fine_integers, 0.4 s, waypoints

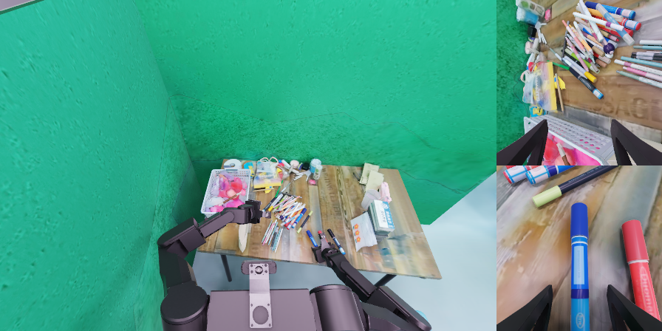R 373 -315 16, 67 21 -71, 31 -95 1, 51. L 497 -21 192, 57 -48 -66, -73 8 -68, 59. Camera -128 11 1171, 69 1 -73, -1 -100 -3
37313,-31482,1582,-27682,-4383,-11479,5069,49681,-2109,19196,-16318,21667,-11894,5858

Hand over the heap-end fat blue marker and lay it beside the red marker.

36435,-31570,4170,-27642,-4416,-11498,5242,49662,-2109,19159,-16341,21661,-11890,5994
